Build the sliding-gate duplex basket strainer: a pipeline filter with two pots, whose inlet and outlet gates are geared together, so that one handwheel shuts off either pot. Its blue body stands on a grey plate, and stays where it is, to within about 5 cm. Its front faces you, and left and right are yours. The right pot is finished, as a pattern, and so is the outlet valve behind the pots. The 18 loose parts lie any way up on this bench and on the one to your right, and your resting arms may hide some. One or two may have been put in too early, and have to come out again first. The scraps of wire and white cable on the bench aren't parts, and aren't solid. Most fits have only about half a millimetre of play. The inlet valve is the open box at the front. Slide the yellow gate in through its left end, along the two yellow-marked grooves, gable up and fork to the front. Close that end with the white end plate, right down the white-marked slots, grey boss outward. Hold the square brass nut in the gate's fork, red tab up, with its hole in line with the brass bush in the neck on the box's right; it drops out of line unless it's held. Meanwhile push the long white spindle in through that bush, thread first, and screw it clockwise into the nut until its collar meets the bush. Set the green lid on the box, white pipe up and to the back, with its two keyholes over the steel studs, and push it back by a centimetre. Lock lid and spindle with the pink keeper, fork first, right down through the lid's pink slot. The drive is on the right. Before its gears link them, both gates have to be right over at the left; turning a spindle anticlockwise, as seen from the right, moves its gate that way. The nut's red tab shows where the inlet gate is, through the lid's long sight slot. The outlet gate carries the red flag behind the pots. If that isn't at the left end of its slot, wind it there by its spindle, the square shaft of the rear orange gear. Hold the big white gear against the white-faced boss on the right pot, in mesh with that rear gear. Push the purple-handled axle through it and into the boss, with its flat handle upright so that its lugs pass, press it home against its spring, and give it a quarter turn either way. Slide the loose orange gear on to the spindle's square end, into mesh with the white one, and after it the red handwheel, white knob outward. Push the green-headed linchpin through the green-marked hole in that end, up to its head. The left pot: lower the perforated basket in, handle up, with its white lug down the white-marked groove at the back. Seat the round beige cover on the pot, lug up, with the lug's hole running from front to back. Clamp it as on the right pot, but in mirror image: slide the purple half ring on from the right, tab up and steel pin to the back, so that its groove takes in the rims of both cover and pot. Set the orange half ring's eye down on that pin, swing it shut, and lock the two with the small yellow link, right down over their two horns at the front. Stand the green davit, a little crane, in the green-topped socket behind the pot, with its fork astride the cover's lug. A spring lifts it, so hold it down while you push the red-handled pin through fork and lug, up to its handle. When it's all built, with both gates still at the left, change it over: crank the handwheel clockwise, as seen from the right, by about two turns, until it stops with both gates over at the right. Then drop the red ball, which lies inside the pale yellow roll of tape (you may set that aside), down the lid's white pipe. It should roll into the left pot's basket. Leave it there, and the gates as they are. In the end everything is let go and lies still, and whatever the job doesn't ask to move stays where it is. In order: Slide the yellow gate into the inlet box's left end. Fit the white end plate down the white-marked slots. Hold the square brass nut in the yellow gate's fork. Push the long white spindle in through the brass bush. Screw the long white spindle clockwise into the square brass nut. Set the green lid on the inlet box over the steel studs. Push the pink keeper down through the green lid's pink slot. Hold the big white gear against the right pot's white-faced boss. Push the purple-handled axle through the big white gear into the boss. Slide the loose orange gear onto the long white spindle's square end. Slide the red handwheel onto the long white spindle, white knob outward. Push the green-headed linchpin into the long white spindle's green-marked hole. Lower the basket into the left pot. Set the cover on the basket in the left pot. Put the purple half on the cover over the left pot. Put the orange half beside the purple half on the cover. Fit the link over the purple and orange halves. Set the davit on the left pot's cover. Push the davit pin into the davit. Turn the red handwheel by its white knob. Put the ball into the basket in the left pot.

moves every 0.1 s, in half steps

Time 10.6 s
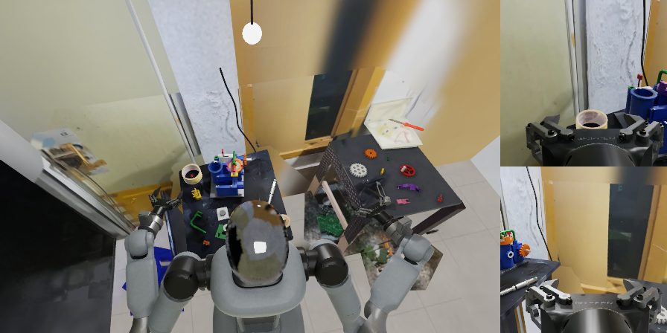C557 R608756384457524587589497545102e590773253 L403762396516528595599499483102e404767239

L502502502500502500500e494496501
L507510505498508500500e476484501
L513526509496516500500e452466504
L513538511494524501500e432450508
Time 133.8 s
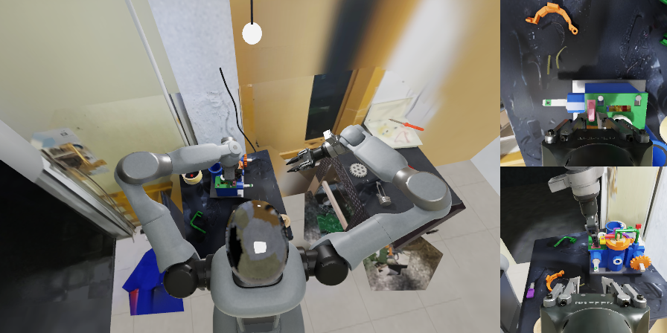C557 R532745408419558492496507600037e624672334 L472779410500599513400500499018e405663355

hold
hold
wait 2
L500486498
L500472496
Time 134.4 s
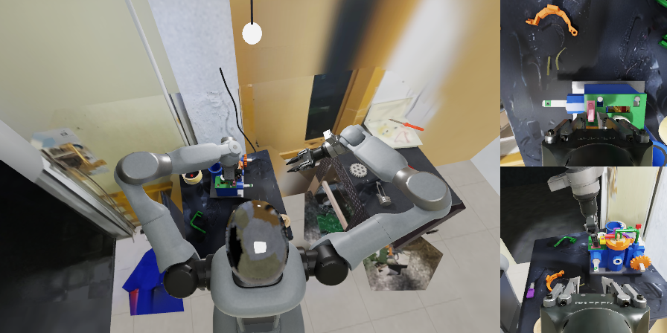C557 R532745408419558492496507600037e624672334 L472777410500599512400500499019e405662354

L502448496
L503436494
L513438492498494484507
L521446490495486470507
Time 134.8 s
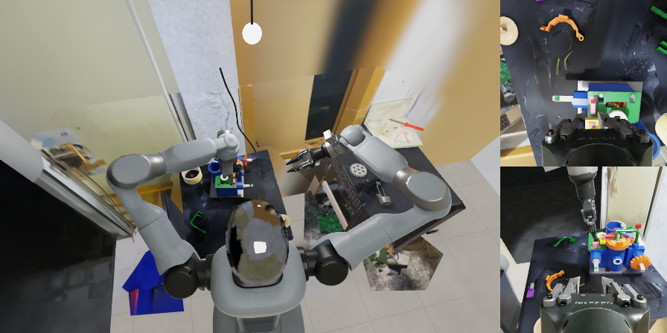C557 R532745408419558492496507600037e624672334 L474766408507599511400507495023e401659349

L523448489494482466505
L531446486494484466500
L532446484494484464500
L534446484494484464500
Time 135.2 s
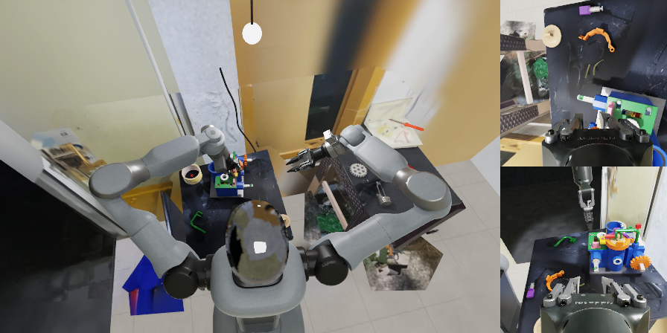C557 R532745408419558492496507600037e624672334 L479756405531595508407531482025e390661341

L534448482494484466500
L536448482494484466500
L536452480494484464500
L536454480494484464500e456534471
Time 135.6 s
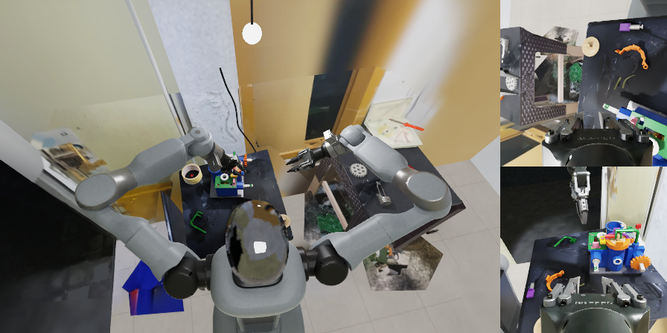C557 R532745408419558492496507600037e624672334 L487745401553585508421552468025e381666335

L534460480492484467500
L536464478492486467500
L532472480492486467500
L530476480492484467500
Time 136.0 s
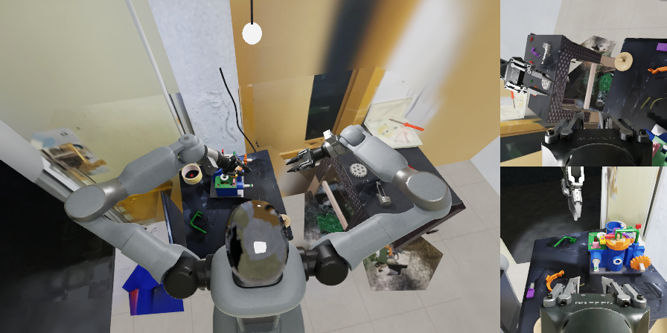C557 R532745408419558492496507600037e624672334 L493738398571569511441568456025e373673329

L522486483493486473500
L516494484495490478500
L515496488496492480500
L511498489496494484500
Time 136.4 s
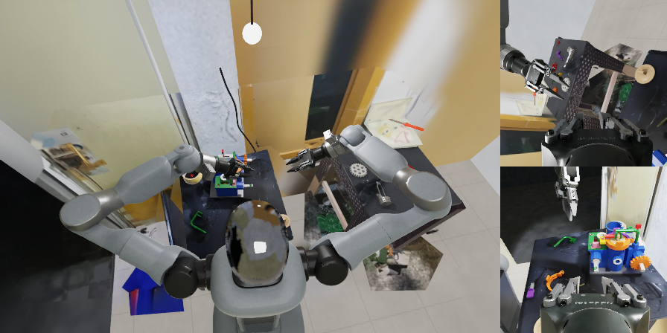C557 R532745408419558492496507600037e624672334 L497736396580558515456575450025e369679325

L505500493497496492500
hold
hold
hold
R500500504500502500500e502500498
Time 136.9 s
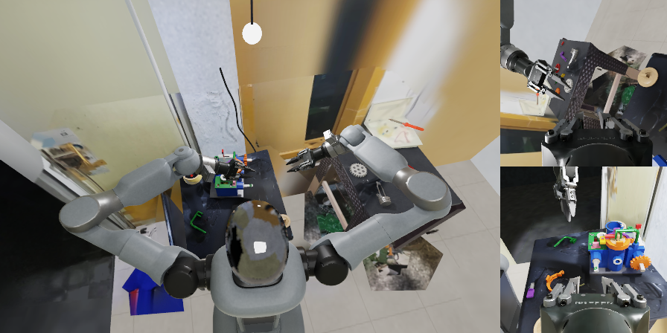C557 R532745408419558493496507600037e624672334 L497736395581556515458575449025e368680324

R498500518500510502500e502500498
R494498537501518506500e502502498
R496500553501524508500e502502500
R502504570499534510500e502504502
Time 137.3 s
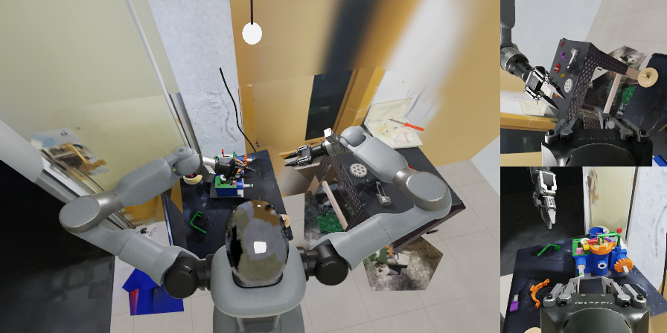C557 R531744418416554506511506599037e624673334 L497736395581556515458575449025e368680324

R512510585497542512500e502504502
R525516596497546510500e502506502
R544524606497552508500e502506502
R563530612495558509500e502506502
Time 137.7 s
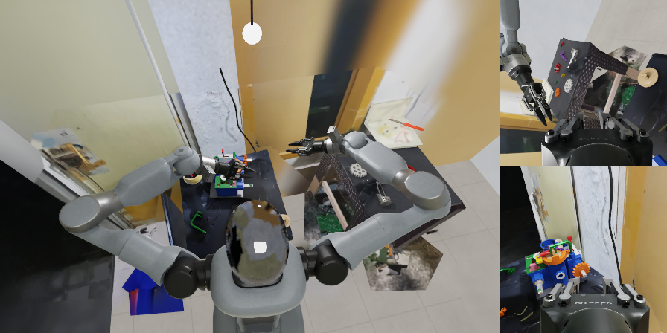C557 R537746440420547536545509589037e625673335 L497736395581556515458575449025e368680324

R585542607491562507500e502506502
R608556602488566503500e502506502
R629568588486568500500e502508502
R645580570483568496500e502508502
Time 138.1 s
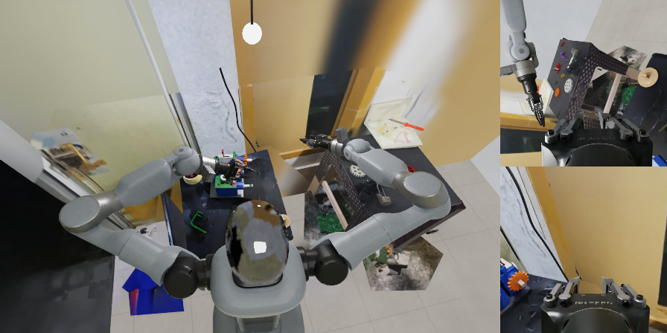C557 R557755459441549564578516560037e625674335 L497736395581556515458575449025e368680324

R656590546481568494500e502508502
R666596523479566492500e502508502
R668602495475564491500e502508502
R666600473475560489500e502506502
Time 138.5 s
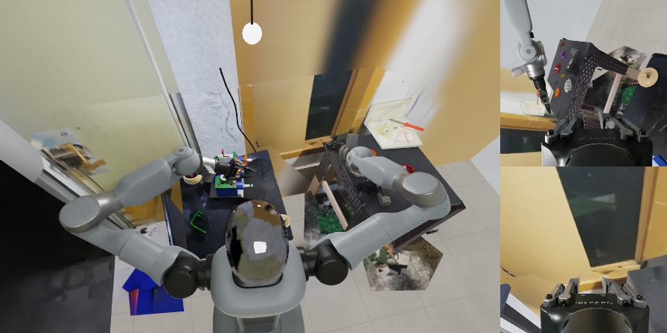C557 R596776465485564576598516507037e625676336 L497736395581556515458575449025e368680324

R656596452475556489500e502506502
R644590435473552489500e502506502
R626580423473546489500e502506502
R610566423477540489500e502504500
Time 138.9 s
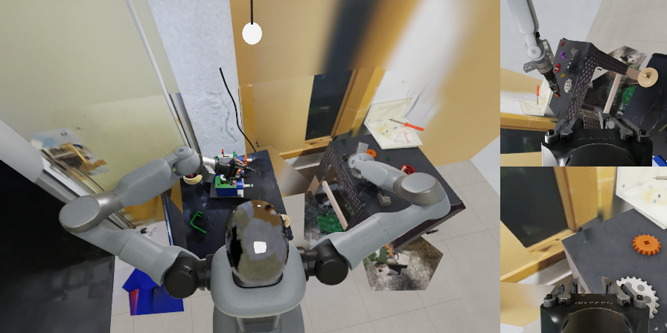C557 R624793451516577562595505468037e625677337 L497736395581556515458575449025e368680324

R590554425479534490500e502504500
R569542434481526492500e502504500
R549530450485518494500e502502500
R529518469492510497500e500502500
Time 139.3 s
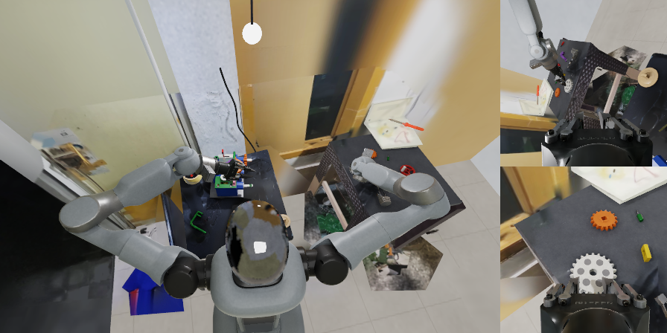C557 R637800439530582549588496453037e625677337 L497736395581556515458575449025e368680324

R513508486e502500498
R506502495
hold
hold
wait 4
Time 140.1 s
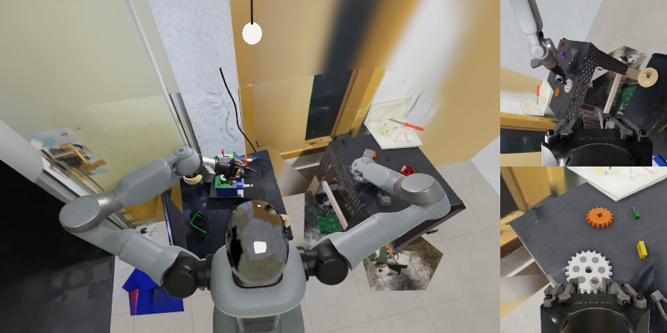C557 R638801438531582548587495452037e625677337 L497736395581556515458575449025e368680324

R502508504500500500540
R505518509500500500540
R504522514500500500540
R504520514500500500536
